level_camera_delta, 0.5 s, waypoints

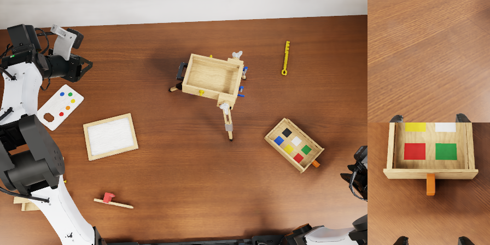R 433 792 171, -44 76 47, 73 0 68, 29. L -290 772 492, 44 72 54, 86 -18 -47, 30. Camera 896, 0 93 37, 100 0 0

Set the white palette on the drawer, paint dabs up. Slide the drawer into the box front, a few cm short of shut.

R500500500500500500501 L448519480466459498499
